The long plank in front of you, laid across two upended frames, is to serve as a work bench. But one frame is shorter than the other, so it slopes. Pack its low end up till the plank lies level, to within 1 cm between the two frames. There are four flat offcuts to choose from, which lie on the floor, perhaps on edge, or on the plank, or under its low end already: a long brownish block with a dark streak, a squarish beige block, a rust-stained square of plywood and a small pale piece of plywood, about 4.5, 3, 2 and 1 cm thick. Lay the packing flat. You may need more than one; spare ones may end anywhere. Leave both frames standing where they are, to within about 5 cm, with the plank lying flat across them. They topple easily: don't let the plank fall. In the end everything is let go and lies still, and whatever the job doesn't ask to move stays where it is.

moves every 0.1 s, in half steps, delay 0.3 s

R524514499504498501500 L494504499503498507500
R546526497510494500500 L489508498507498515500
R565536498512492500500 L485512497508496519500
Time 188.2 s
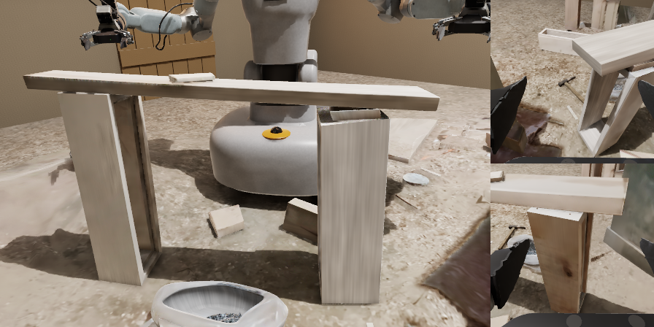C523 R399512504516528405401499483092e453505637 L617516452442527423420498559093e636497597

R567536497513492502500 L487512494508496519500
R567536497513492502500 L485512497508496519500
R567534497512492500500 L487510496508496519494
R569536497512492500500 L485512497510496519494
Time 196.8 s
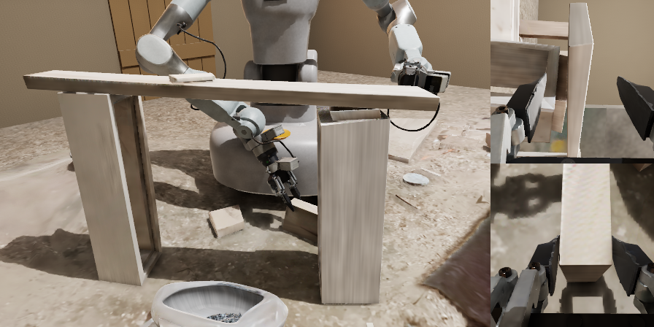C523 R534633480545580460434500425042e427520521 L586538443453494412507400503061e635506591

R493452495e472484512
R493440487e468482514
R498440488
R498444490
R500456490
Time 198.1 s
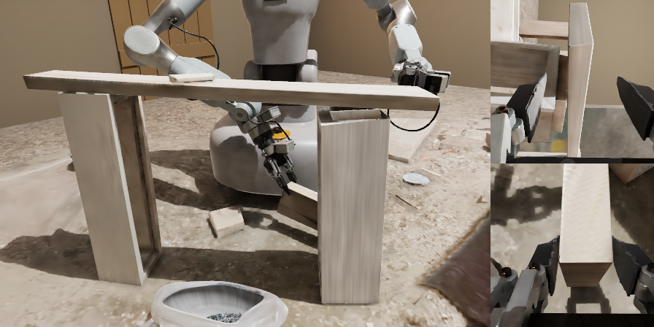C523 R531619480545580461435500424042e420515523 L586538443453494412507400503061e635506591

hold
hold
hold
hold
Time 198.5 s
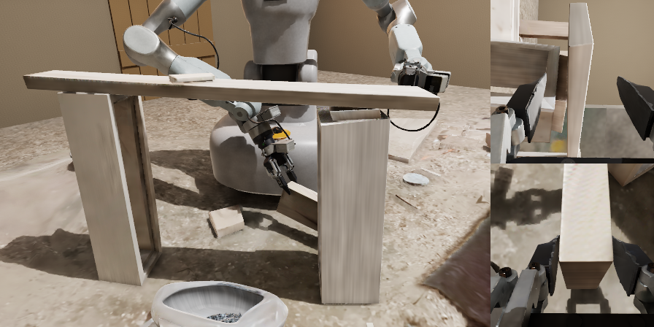C523 R531619480545580460434500425042e419514523 L586538443453494412507400503061e635506591

R499486504502500491490
R497470507505500483490
R492456510508500476490
R494446511509502470490
R492440514510502466490
R491438516510502466490e454474556
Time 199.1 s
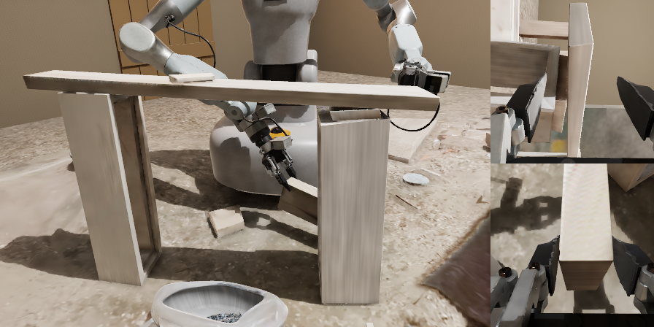C523 R531614481552577462435507425042e416512525 L586538443453494412507400503061e635506591

R488436514510502466490e458478559
R491438516511502463490
R493438518511502463490
R488440514510504466490
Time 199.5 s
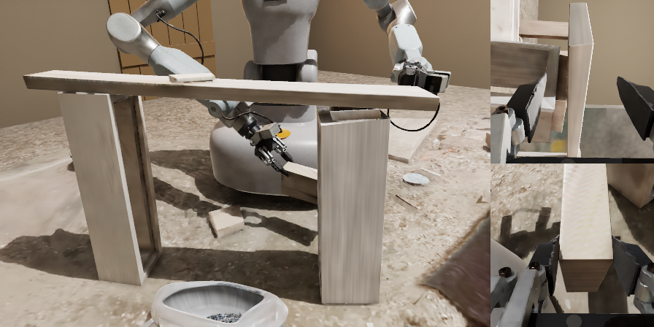C523 R529600483571562467439530426042e406505534 L586538443453494412507400503061e635506591

R489442516510502466490
R489444518512502465490
R489444516512502465490e488500545
R488442514512502465490e492504544
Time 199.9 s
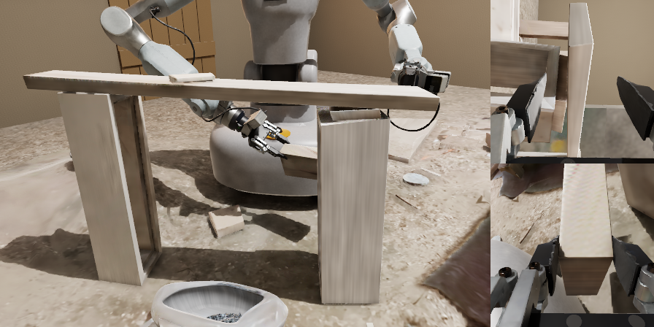C523 R528588486584546470448548429042e401501542 L586538443453494412507400503061e635506591

R488440514511504463490
R488440514509502464490
R489446516512504465490
R490446512512506467490
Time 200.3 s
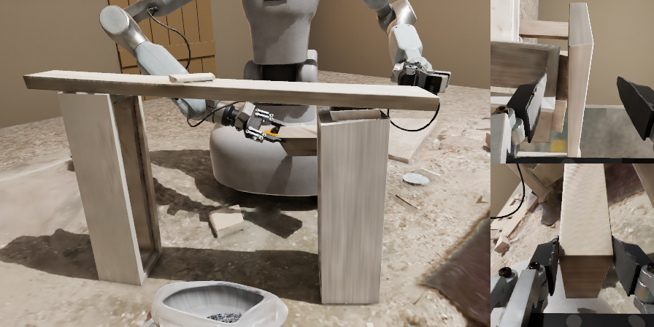C523 R526574489593522471464567435042e399500550 L586538443453494412507400503061e635506591

R490450512515510471490
R489452508517514474490
R491454506520520476490e494500546
R493452505522522477490e495498548
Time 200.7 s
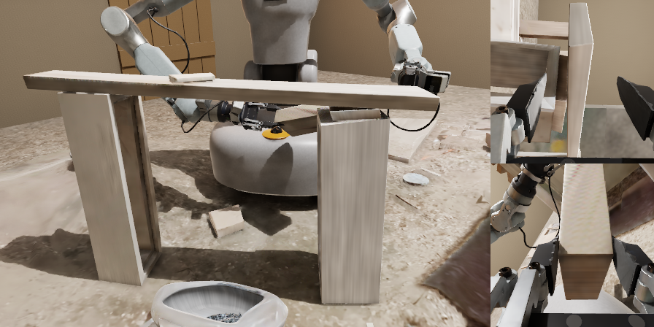C523 R523563491595502468479579442042e398500555 L586538443453494412507400503061e635506591

R493454505525522479490
R493452503523522479490
R494452503522522477490 L495500493502500502500
R494452503522524477490 L491498485
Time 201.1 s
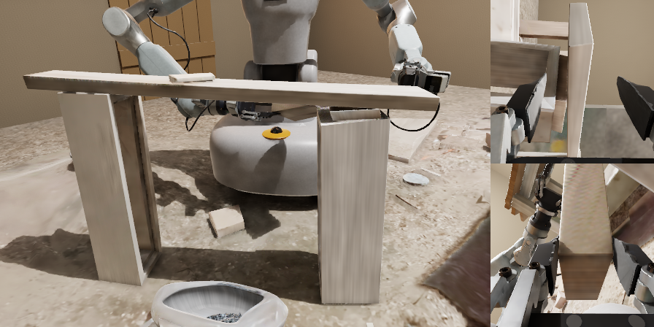C523 R520554491588494453483589458042e397500562 L586538443453494412507400503061e635506591

R493454505523524479490 L482492471
R493452505523522479490 L478490459
R495452505523522479490 L472488450
R494452503522522477490e503498536 L469490445
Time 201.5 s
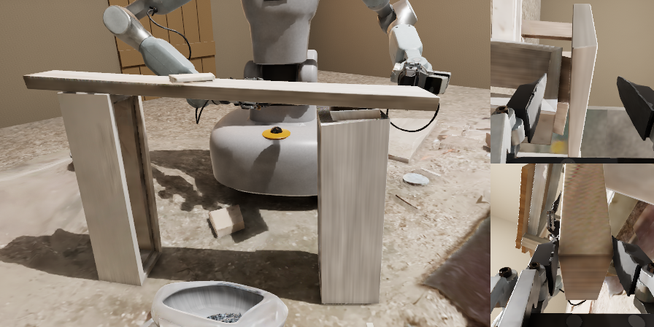C523 R518547490579491439490596472042e396498567 L585538441453496412507400501061e635507590

R497456505519518480490e504500534 L472492448
R496462503517516483490 L475494456
R498472502512512488490 L484496470
R501480506507508493490 L488496482
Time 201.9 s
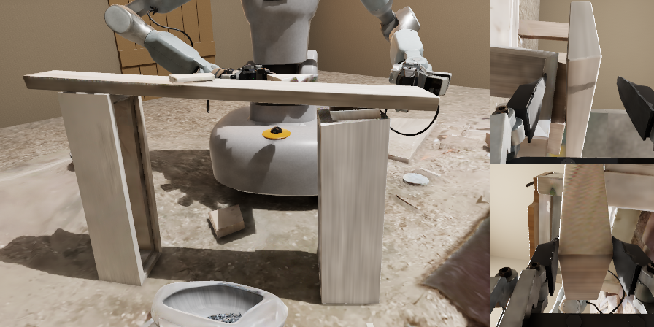C523 R516538490565492424501599490042e396496573 L579537430453495412507400502061e636514582

R501490504503504495490 L496498491498498500460
R503496504 L497498494498498500460
R503498504 L500500498500500500461
R503498504 L500498498500500500480
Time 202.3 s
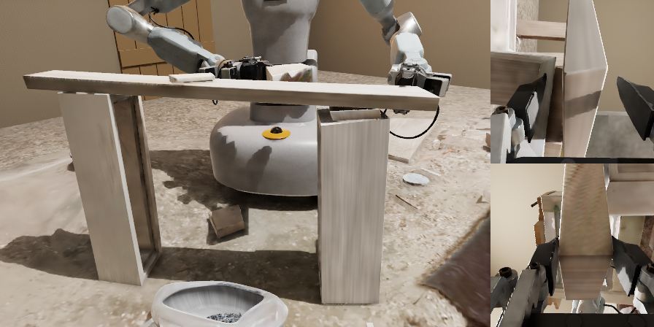C523 R515534490559493420506600495042e396496576 L577536426453495412507400502052e636517578

R503498504 L500498500500500500486
R503498504 L500498500500500500486
L500498498500500500486
L500486500
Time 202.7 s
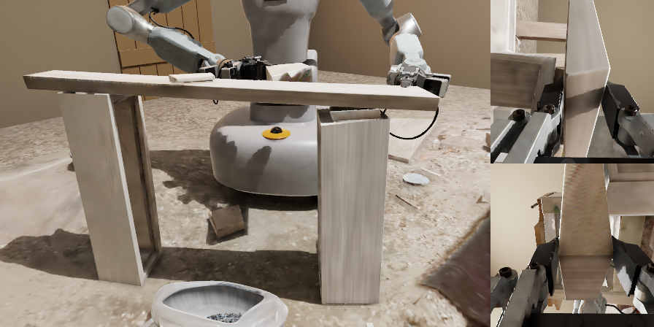C523 R515534491559493420506600495042e396496576 L577536425453495412507400502028e635518577

L500476500499500496490
L500462502497500494490
L500452500497500493490
Re503500514 L498446502497500493490
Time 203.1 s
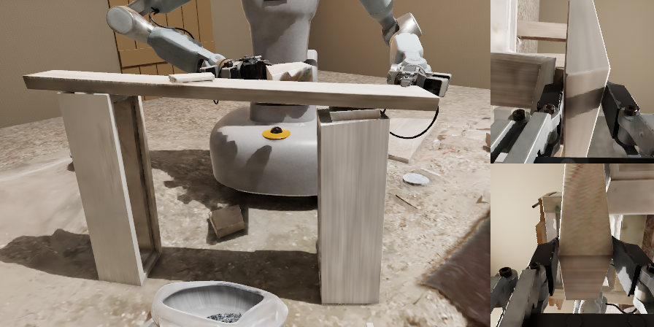C523 R515534491559492420507600495042e396497576 L577535425453496412506400501028e636517578

Re503500516 L498442502497500493490
L498460500
L498464500497500494490
L498464502
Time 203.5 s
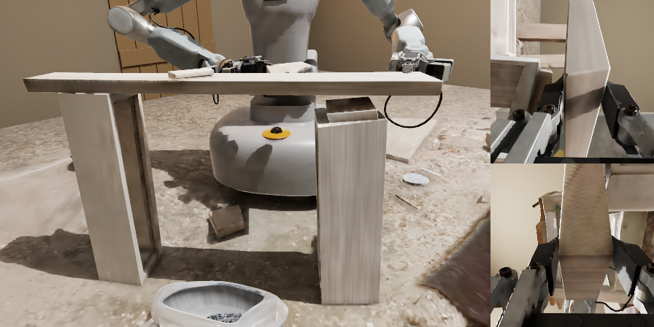C523 R516534491559492420507600496042e396497577 L577527426453498412501400502028e638514579

L498460500495500495490
L498472500
L498476500
L498476500
